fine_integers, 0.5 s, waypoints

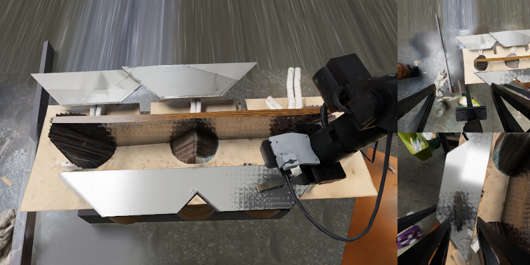R 250 -171 53, -5 40 -91, 97 22 5, 46. L 276 349 302, 45 -2 -89, -4 -100 0, 98. Camera 58 6 547, 49 -2 -87, -3 -100 1
25027,-17088,5257,-17484,-22103,-4213,4566,27629,34864,30205,30447,-522,7182,9820

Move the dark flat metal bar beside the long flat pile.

24005,-17141,2462,-17667,-21991,-4137,4546,27627,34862,30207,30446,-522,7183,9820
